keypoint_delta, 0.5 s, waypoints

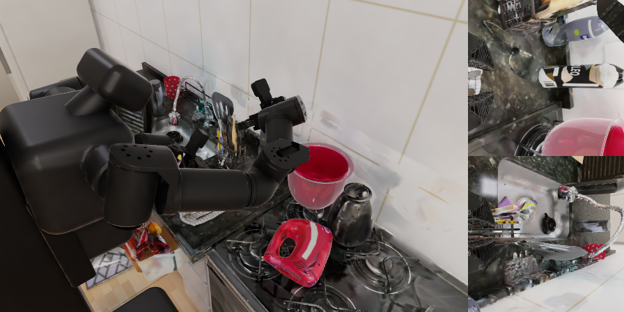R 26 665 1049, -50 58 65, 79 0 61, 16. L -29 767 875, 70 58 41, 50 0 -86, 28. Camera 890, 0 61 79, 100 1 0

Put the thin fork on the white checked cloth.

R502501499500499500500499500 L482489527542399504543398515
